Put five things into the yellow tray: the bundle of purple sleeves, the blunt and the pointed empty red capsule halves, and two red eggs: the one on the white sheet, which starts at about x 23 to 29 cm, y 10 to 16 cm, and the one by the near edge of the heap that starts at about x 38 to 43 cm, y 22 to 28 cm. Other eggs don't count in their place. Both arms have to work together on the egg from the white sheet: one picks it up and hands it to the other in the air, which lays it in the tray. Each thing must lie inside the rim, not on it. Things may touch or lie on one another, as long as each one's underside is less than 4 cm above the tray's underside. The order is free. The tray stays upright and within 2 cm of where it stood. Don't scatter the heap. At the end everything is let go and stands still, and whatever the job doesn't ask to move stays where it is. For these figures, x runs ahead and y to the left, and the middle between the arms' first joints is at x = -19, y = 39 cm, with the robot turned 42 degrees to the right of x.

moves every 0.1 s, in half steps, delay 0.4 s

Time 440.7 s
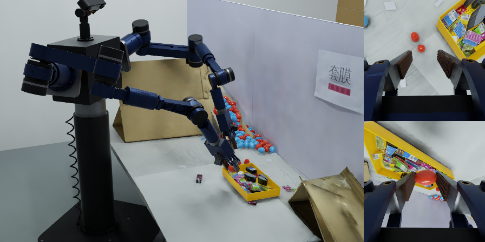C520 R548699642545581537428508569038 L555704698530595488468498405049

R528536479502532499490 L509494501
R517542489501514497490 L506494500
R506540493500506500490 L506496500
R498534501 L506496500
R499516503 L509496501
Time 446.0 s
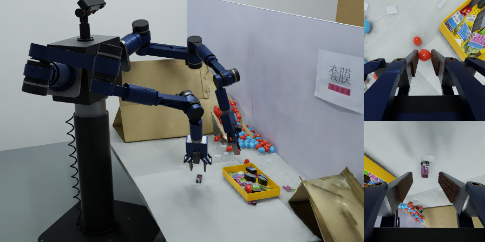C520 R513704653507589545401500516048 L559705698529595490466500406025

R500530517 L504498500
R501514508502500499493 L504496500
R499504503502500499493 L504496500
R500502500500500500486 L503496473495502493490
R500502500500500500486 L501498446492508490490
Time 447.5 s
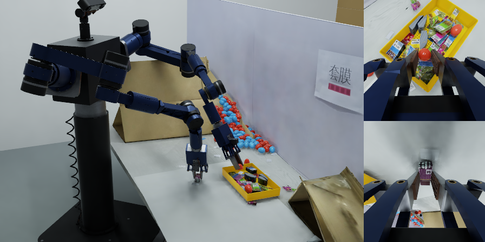C520 R513714660507589545401499515020 L557707660545582465446494416025

L506496500
L504496500
L504496500
L506496500
L506496500
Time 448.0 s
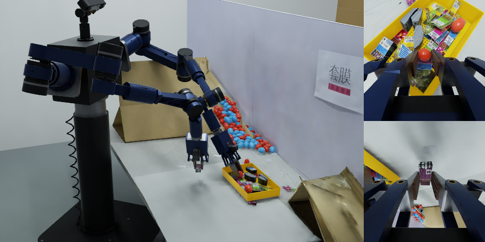C520 R513703657508589545401501516020 L557712658546581464445494417025

L504498500
L504498500
L506496500
L507496502
L507496502
L504496500
L504496500499500498518
L506496500499500498518
L506496500500500500514
L504496500
R523502493497514499490 L498472507
R546502487497530497490 L492450514
R578502479496548495490 L507444553502492506500
R603502472497564493490 L518448589507486512500
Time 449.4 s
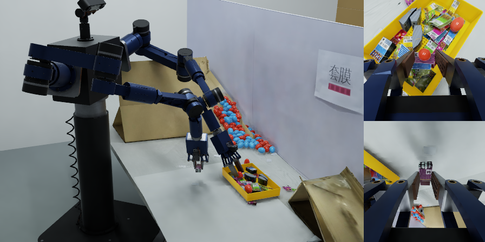C520 R513703657508589545401501516021 L556712658546581464444495417040

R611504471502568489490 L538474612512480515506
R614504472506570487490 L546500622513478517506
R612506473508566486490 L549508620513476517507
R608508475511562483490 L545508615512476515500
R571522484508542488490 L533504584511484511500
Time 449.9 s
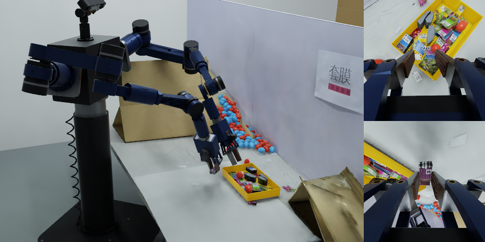C520 R533703652529589535418505556020 L556703671543585470450495414040

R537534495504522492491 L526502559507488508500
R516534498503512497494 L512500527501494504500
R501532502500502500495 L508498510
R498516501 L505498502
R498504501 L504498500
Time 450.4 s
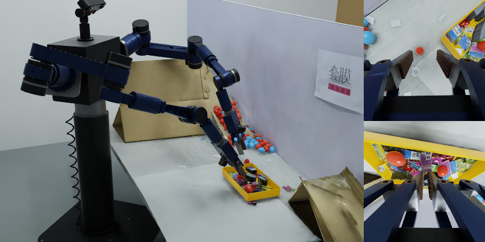C520 R559706645556581519461506592006 L566705699534593488467500406046

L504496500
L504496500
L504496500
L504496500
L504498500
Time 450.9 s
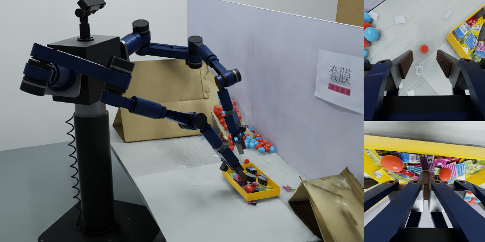C520 R560710645556581518462506592000 L566705701534593488467500406046

L504498500
L504496500
L506496500
L506496500
hold
R492474496 L510518498498498494500
R483448494 L520538497496498491500
R470418464500500500520 L523550498500500494500
R459400441500500500520 L521552494500500496500
R458402417499500498540 L515540494
R457412409499500498534 L511528496
R468436426499502498537 L507514497498500501493
R480454448500502500521 L502504499498500501493
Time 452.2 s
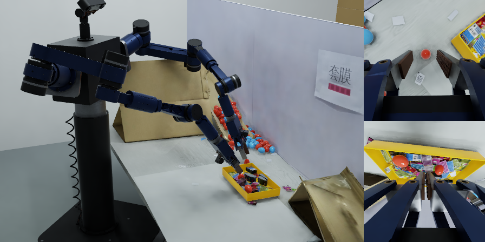C520 R553699642555581519461505592010 L570713700539591488468501405046

R491476471500500500510 L503500501500500500486
R499492492 L502500499500500500486
L500498500500500500486
L501498502500500500486
L502498499500500500486
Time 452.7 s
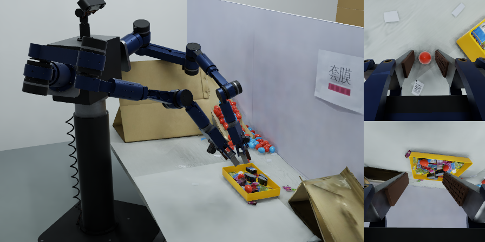C520 R545682625555581518461506592062 L572718699539591487468500405039

L502500499500500500486
L498478501500500500493
L494454502500498500493
L495432504499498498493
L493422505
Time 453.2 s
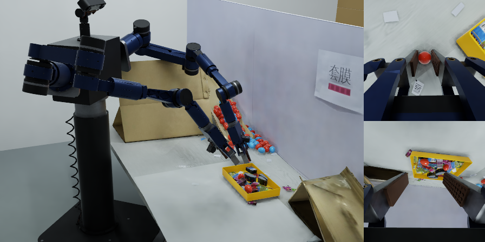C520 R545681625556581519461506592063 L572718699539591487467500406025

L499452503
L502486499
hold
hold
L496500478499506496490
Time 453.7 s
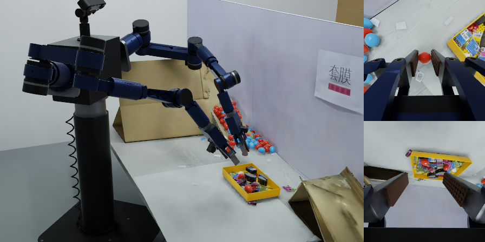C520 R545681625556581519461506592063 L570705700539591487468501405025

L492500456498512494490
L483500425496520489490
L477500400496526482490
L471502389497528480490
L471504387497528480490
L477520417499520485490
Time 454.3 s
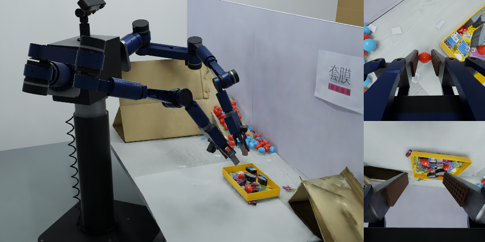C520 R545681625556581519461506592063 L569704694541590484462501407025

L484534446498512490490
L491534476499506496490
L495530493
L500516500
L500506500
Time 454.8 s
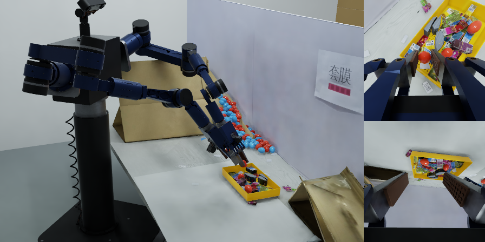C520 R545681625556581519461506592063 L563707668550581471443506418025

hold
hold
hold
L500498500500500500517
L500498500500500500517
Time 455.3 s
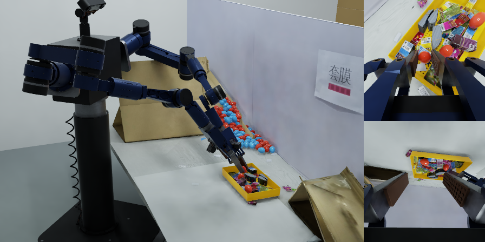C520 R545681625556581519461506592063 L562711667551581470442506419025

L500500500500500500514
hold
L493478505
L486456509
L485434533500494504500
L482424560498488511500
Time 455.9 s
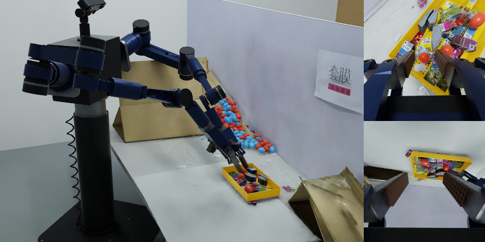C520 R545681625556581519461506592063 L562711667551581470442506419039

L487436590496482518500
L491454612494474524500
L494462620492470524505
L492466622494470524505
L495472624494470524506
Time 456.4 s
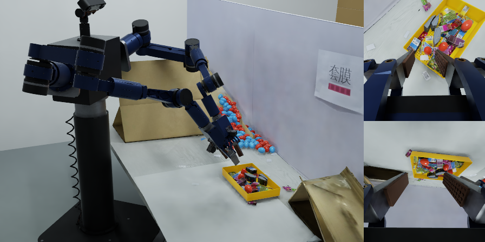C520 R545681625556581519461506592063 L557699676547584472447502416039

L496480625492468524500
L497508623493462526500
L500534620494458530500
L503556604498460529500
L507568592501462525500
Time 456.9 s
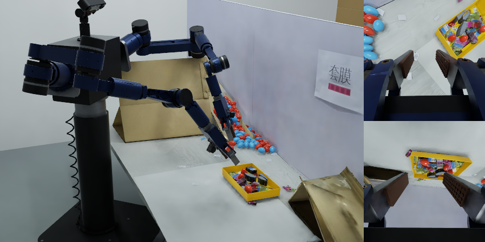C520 R545681625556581519461506592063 L553690707533592477473486405044

L502558563501472519505
L503542542500482511505
L501520521500492504500
L500506506
hold
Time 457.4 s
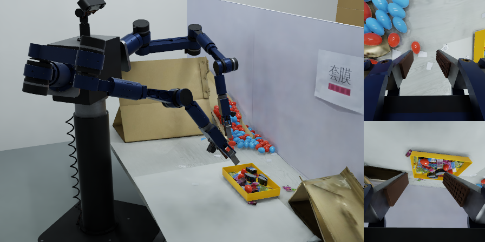C520 R545681625556581519461506592063 L553701734516597484511482402045

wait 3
L506518498
L511538494
L510552492
L510554492
L504542494
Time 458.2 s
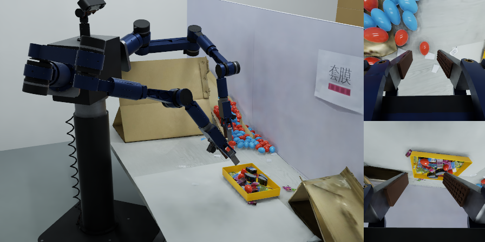C520 R545681625556581519461506592063 L554706738514598484517482403048

L500530496
L501516497501500502493
L499506498501500502493
L500502500500500500486
L500500500500500500486
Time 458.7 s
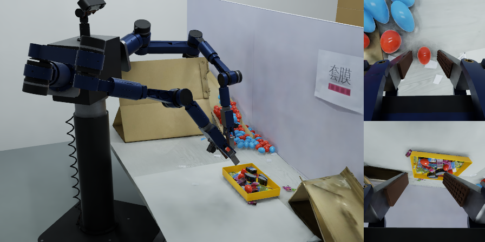C520 R545681625556581519461506592063 L556717736514598484518482403048

L500500500500500500486
L500500500500500500486
L500500500502500499486
L500500500500500500486
L498478501500500500493
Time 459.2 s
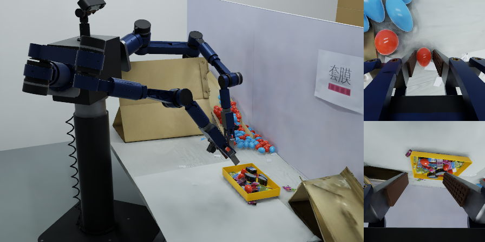C520 R545681625556581519461506592063 L557718736514598484518482403029

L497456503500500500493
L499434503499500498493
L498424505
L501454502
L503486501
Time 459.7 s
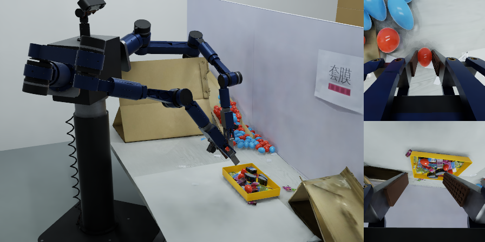C520 R545681625556581519461506592063 L556716736513598485517483403026

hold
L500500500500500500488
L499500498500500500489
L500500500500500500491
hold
